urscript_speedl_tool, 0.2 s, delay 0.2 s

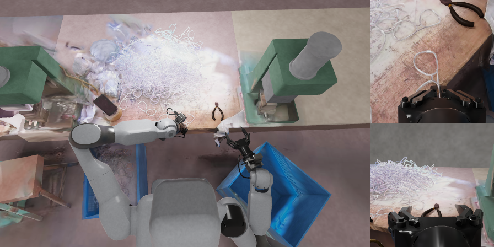R 260 1010 346, -32 25 91, 95 2 32, 88. L 6 1139 404, 33 88 34, 71 1 -71, 4. Camera 1154, 0 94 35, 100 0 0

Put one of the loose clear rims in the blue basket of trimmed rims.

speedl(in_tool([0.000, 0.000, 0.000, 0.00, 0.00, 0.00]), a=5) # right
rq_move(0) # right
speedl(in_tool([0.008, -0.007, -0.040, 0.00, 0.00, 0.00]), a=5) # left
rq_move(255) # left
